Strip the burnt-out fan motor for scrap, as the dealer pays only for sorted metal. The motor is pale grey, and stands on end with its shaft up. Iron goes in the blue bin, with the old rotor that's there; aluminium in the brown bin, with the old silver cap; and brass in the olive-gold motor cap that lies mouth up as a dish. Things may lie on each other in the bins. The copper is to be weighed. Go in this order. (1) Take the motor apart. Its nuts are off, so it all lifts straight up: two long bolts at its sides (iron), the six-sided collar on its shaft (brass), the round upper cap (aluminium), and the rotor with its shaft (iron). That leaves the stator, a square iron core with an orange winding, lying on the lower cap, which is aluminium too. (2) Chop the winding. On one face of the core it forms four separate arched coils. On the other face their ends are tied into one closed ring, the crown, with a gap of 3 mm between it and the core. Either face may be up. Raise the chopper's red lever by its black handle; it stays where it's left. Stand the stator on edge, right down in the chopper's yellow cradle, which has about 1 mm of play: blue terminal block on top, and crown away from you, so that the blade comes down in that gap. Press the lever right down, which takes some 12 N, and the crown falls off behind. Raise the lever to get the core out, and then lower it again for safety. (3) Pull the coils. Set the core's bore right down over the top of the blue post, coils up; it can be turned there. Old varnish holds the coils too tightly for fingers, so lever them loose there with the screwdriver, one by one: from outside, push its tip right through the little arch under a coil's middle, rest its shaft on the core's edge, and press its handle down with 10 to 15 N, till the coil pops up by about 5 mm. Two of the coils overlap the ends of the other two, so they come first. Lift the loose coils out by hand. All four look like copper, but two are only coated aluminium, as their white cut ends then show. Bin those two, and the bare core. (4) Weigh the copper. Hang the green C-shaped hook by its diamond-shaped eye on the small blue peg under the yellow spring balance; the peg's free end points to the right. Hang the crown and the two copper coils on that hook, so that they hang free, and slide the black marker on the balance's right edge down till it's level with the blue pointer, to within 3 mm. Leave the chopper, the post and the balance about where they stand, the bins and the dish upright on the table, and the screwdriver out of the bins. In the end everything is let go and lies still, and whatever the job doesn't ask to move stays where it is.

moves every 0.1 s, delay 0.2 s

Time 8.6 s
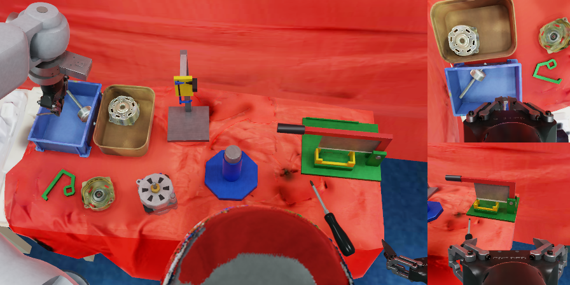C562 R600742323488557581599503513102e575701180 L410746397484599505478501402011e387635321

L498534499
L498533499
L499532500
L499526500
